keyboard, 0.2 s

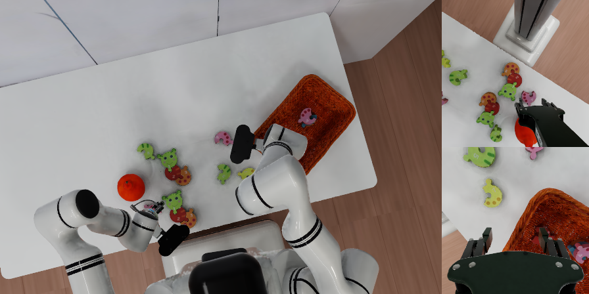R 136 1279 144, 1 100 0, 25 0 97, 62. L -206 1368 -17, -9 99 9, -71 0 -70, 63. Camera 1417, 0 99 13, 100 0 0

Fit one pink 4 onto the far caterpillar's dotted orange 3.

L> f12 s2
